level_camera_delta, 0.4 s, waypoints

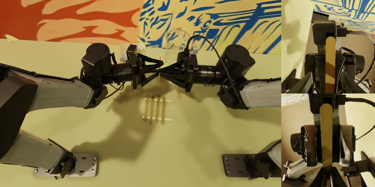R 71 409 266, -99 4 9, 2 98 -21, 8. L 57 416 287, 98 7 21, 2 -97 23, 34. Camera 587, 0 90 43, 100 -1 0

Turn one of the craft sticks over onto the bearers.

R500494500501499501496 L501493502502498499499
